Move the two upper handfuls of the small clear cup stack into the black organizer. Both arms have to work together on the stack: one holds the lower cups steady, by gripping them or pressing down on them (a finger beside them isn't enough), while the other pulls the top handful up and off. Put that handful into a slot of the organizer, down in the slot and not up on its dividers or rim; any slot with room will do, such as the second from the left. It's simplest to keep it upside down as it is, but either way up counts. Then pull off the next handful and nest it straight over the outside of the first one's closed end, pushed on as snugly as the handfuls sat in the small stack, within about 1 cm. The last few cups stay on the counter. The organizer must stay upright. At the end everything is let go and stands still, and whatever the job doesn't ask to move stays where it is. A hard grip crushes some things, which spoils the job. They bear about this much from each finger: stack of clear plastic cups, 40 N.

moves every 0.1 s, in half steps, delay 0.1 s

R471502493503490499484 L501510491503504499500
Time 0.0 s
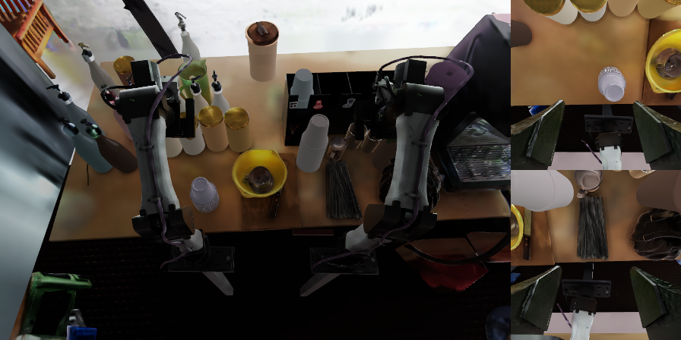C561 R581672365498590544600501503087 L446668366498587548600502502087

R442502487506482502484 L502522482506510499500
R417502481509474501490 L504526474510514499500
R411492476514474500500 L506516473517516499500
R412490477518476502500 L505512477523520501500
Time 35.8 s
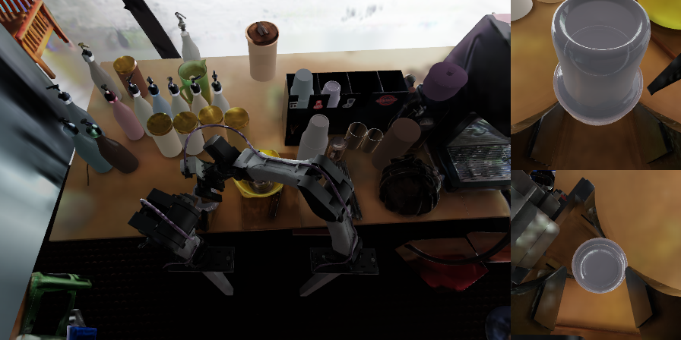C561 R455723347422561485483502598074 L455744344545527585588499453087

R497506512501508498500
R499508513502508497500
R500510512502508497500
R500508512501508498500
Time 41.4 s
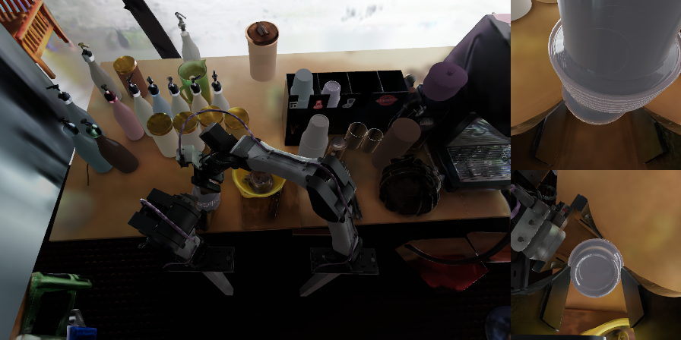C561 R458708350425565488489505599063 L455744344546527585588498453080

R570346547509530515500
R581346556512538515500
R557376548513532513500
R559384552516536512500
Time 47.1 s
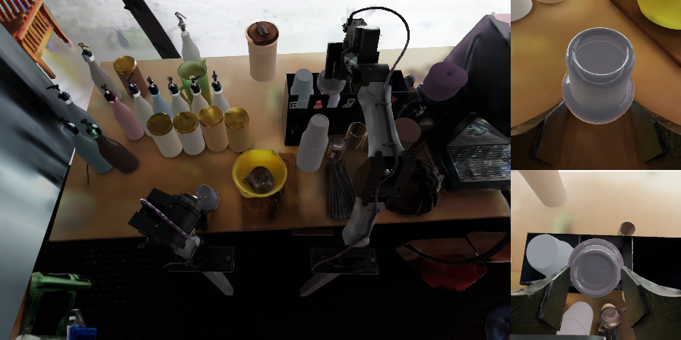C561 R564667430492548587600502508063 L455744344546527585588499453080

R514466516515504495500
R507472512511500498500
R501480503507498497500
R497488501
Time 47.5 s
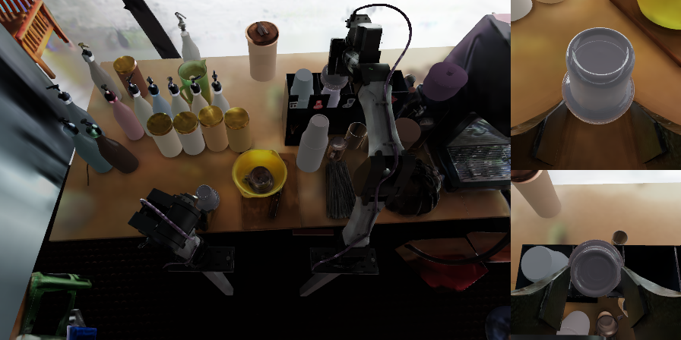C561 R567664433495543590600500505063 L455744344546527585588499453080

R495496497
R496498495
R495498497
R495498497
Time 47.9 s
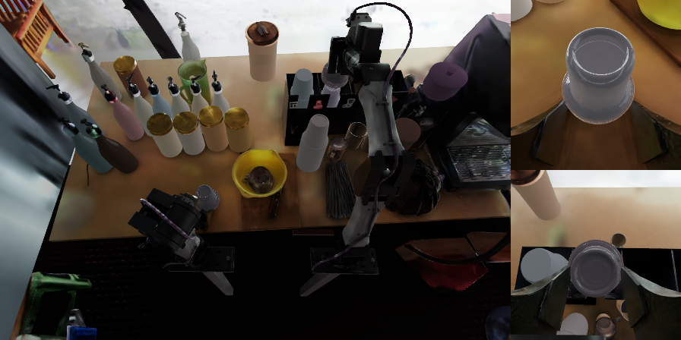C561 R567663433495542590600499506063 L455744344546527585588499453080

R495498497
R496500495
R495500497
R495500497
R496500495
R498500496
R498500496
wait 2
R503504495 L500500500500500500514
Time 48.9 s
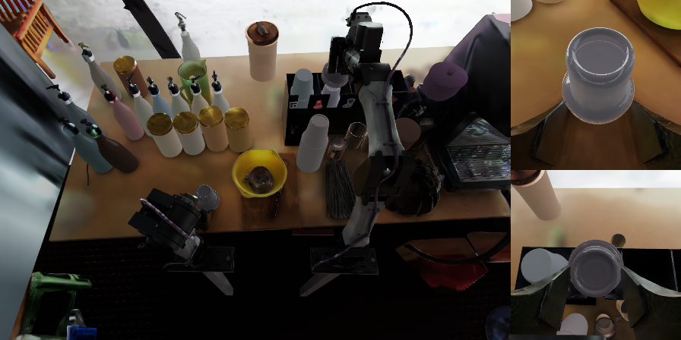C561 R567663433495542591600499506063 L455744344546527585588499453080

R506506494496502502500 L500500500500500500508
R505512496 L500500500500500500506
R503518495494500501500
R503520495494500501500
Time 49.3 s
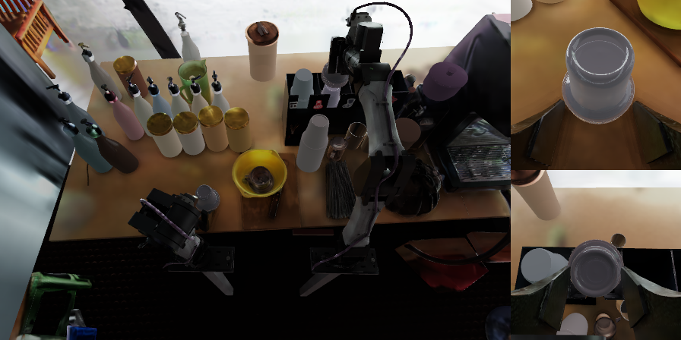C561 R567663433495542590600499506063 L455744344546527585588499453087

R502526494492500502500
R502532494490500501500
R502534494490500501500
R501538491490500501500
R503540488489500502500
R501536487489500502500
R501524487492500502500
R502518485494500501500
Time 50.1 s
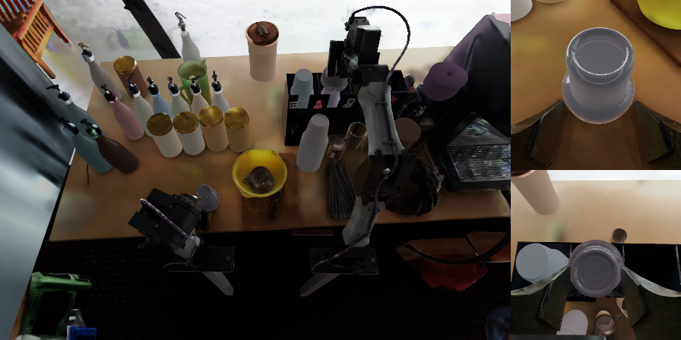C561 R567666432495545589600499506063 L455744344546527585588499453087

R502522485493500500500
R502522485493500500500
R503516488
R502520489494500501500
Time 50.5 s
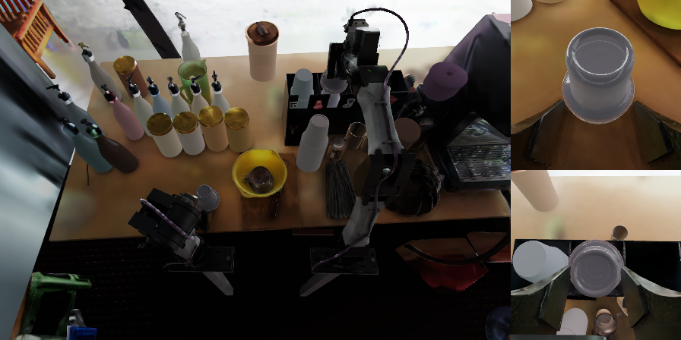C561 R567669432495547588600499506063 L455744344546527585588499453087

R503524492492500502500
R502524494493500500500
R502528494492500502500
R502530497492500502500
R502536497490500501500
R501542498490500501500
R501546498487500501500
R502550501487500501500
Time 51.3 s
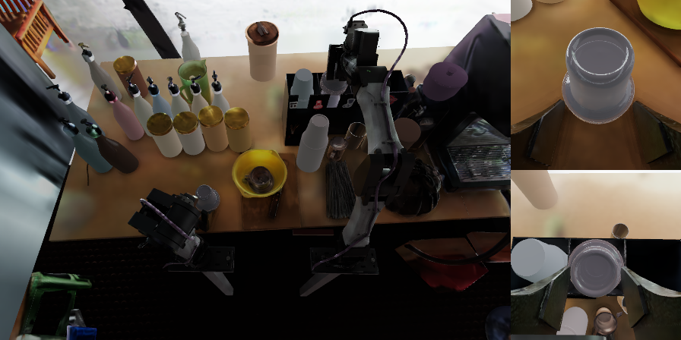C561 R567670432495548587600499506063 L455744344546527585588499453087

R501554503487500501500
R501558503486500500500
R502562504485500502500
R501568506483500501500
R501568506483500501500
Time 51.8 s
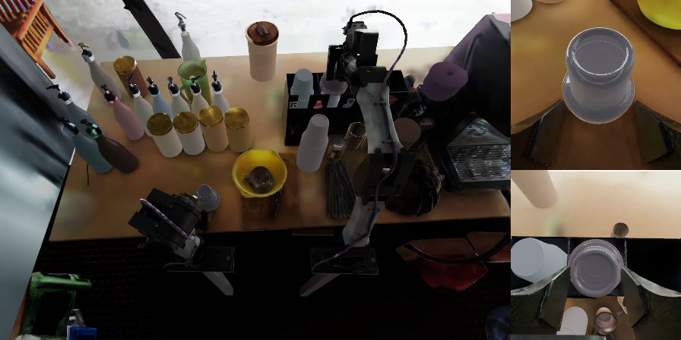C561 R567671432495549587600499506063 L455744344546527585588499453087

R502568504483500501500
R501566503483500501500
R502564501485500502500
R502566501483500501500
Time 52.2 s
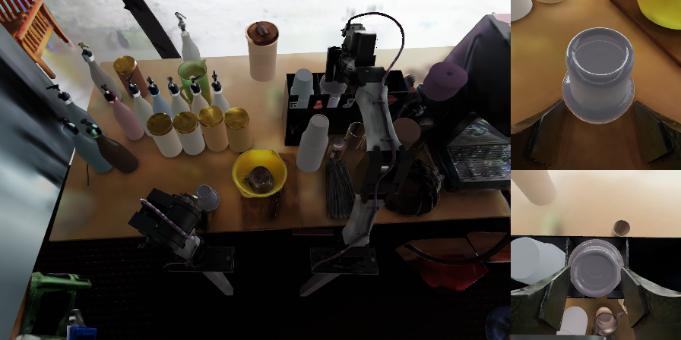C561 R567674433495551586600500506063 L455744344546527585588499453087

R502568501483500501500
R502568501483500501500
R502568501483500501500
R502568501483500501500
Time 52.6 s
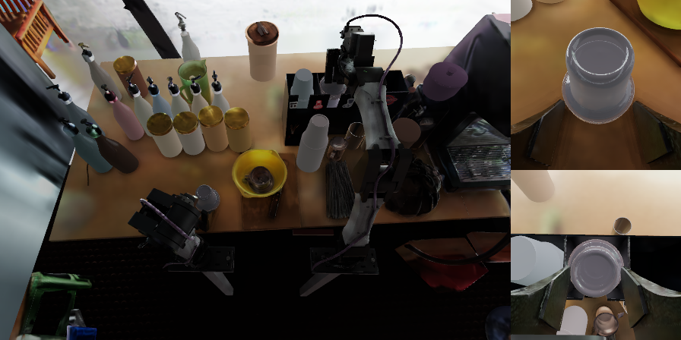C561 R567676433495553585600500506063 L455744344546527585588499453087

R500568500483500501500
R500570500483500501500
R501570498483500501500
R500568500483500501500
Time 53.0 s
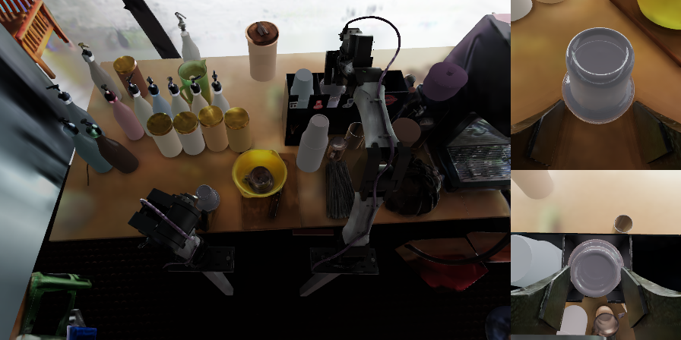C561 R567679434495554584600500506063 L455744344546527585588499453087

R502568501483500501500
R502568501483500501500
R500566500484500499500
R501558498486500500500
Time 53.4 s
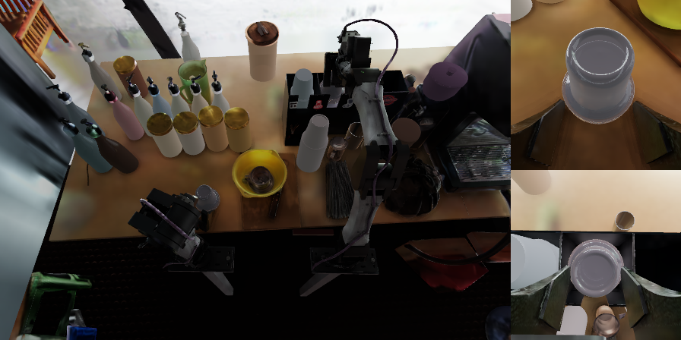C561 R567682434495556582600500506063 L455744344546527585588499453087

R500552496487500501500
R500552496487500501500
R500550496487500501500
R501546498488500500500
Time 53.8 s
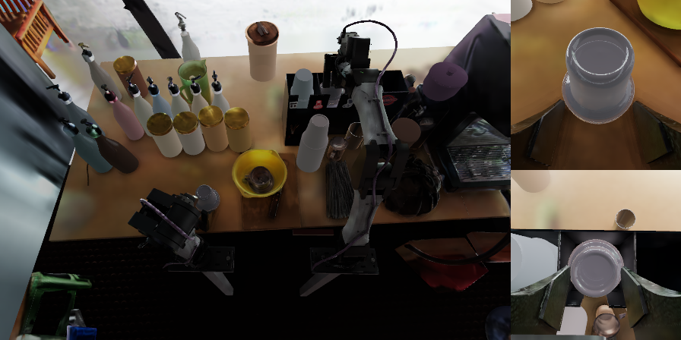C561 R567683434495557582600500506063 L455744344546527585588499453087

R501546498488500500500
R501542498490500501500
R499532497493500500500
R500522496493500500500
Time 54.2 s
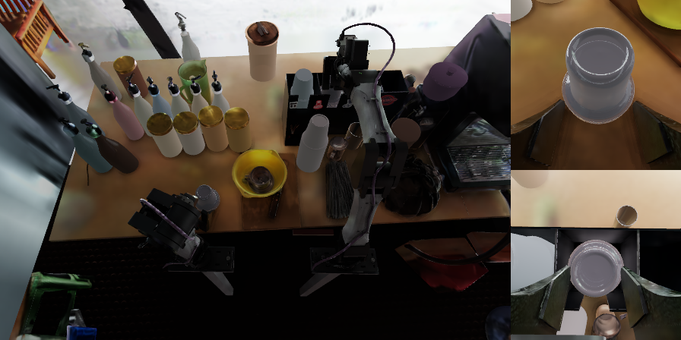C561 R567686435495558581600500506063 L455744344546527585588499453087

R502520494493500500500
R500520493493500500500
R500520493493500500500
R500518493493500500500
R500518493493500500500
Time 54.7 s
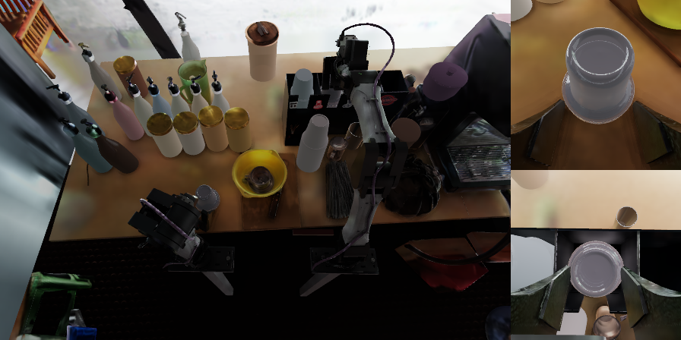C561 R567686435495558581600500506063 L455744344546527585588499453087

R500518493493500500500
R500518493493500500500
R500500500500500500500
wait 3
R500500500500500500514 L499498497
R500500500500500500511 L498498496
R501488498500500500507 L496492491496500502500
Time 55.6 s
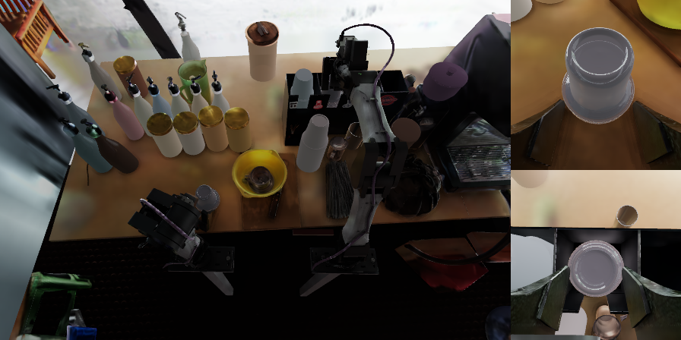C561 R567691434495562578600500506074 L455743344546527585588499453087

R501452506512500500500 L494490487492500502500
R498422489514500500500 L494484484489500502500
R498398473516498501500 L497478482486500503500
R499390468517498499500 L504482483486500500500
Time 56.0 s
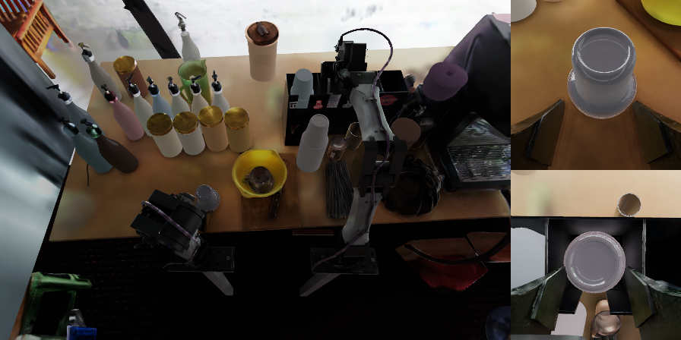C561 R567692433496564577600500506073 L452741343544532584588502453087

R498376447519498500500 L506478483485500498500
R501366427522498500500 L506476480483498494500
R501372432522498500500 L504478483484498495500
R501382435523498501500 L504474483486498496500
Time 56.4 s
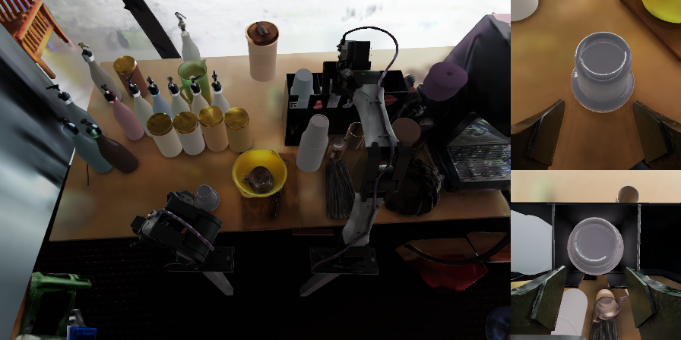C561 R567684424496565576600500506073 L451738341542537583589504454087

R502400444522498500500 L506476483487498494500
R503416447522498500500 L505474484487496494500
R502414456522498500500 L504478486489498495500
R502412471524500499500 L508484488490498494500
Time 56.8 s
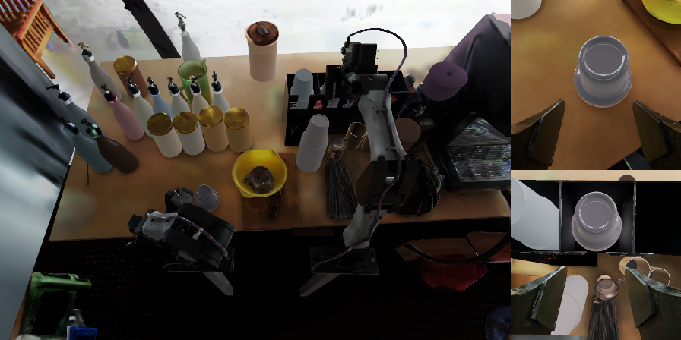C561 R568681416495566575600500506073 L451735339541541582589503454087

R501410487526500500500 L505482489491498492500
R502420494526500500500 L504480490492498495500
R502424497526500500500 L501476491492498497500
R502422497526500500500 L501476491492498497500
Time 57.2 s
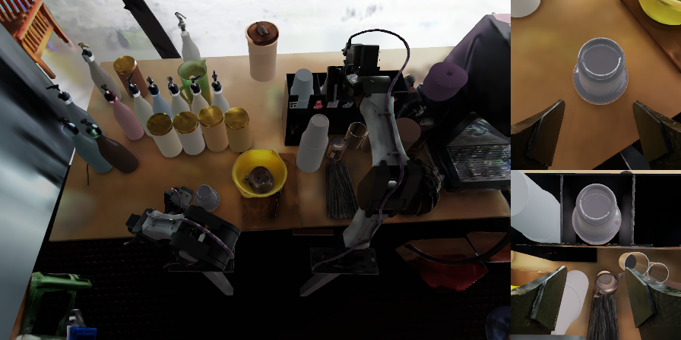C561 R568680414495566575600500506073 L451732338540544581589502454087

R501418498526500500500 L501478491492498495500
R502420501526500500500 L501478491492496495500
R501436506522500500500 L503480492492496495500
R501458513517500499500 L504486493494498494500
